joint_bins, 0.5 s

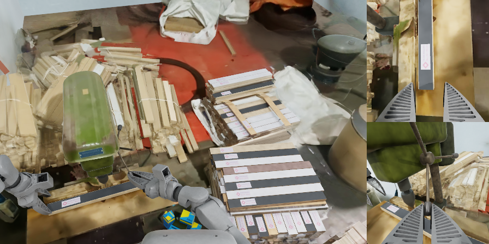R joints -40 -7 -34 -81 15 -17 22, 565 197 385, 53 79 -32, 78 -60 -20, 15. L joints 32 74 33 -76 -1 9 -63, 467 531 325, 18 -11 -98, -94 -32 -14, 66. Camera -95 23 1355, 71 -3 -70, -1 -100 3

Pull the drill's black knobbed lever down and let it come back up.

111 127 141 93 146 96 121 21 128 128 128 128 128 128 128 142
